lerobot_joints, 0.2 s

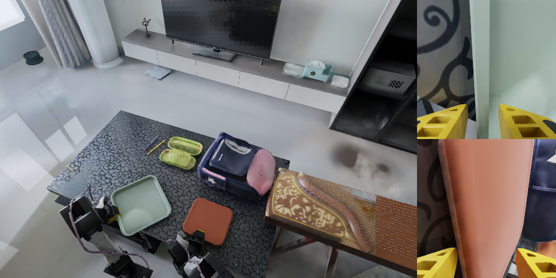R joints 65 95 26 11 55 -38, 241 -31 48, 88 -6 -48, 48 -5 88, 46. L joints 63 109 58 -50 35 17, 206 426 22, 44 -39 -81, 62 -52 59, 24. Camera -113 -198 1214, 62 22 -75, 33 -94 0
{"right_j1.pos": 65.0, "right_j2.pos": 94.6, "right_j3.pos": 26.5, "right_j4.pos": 11.3, "right_j5.pos": 55.4, "right_j6.pos": -37.8, "right_grip.pos": 49, "left_j1.pos": 63.0, "left_j2.pos": 108.8, "left_j3.pos": 58.0, "left_j4.pos": -49.9, "left_j5.pos": 35.2, "left_j6.pos": 17.0, "left_grip.pos": 26}

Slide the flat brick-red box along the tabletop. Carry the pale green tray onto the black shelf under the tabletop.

{"right_j1.pos": 59.2, "right_j2.pos": 97.8, "right_j3.pos": 26.8, "right_j4.pos": 18.8, "right_j5.pos": 50.3, "right_j6.pos": -46.6, "right_grip.pos": 49, "left_j1.pos": 62.6, "left_j2.pos": 110.4, "left_j3.pos": 59.2, "left_j4.pos": -49.3, "left_j5.pos": 36.7, "left_j6.pos": 16.4, "left_grip.pos": 27}
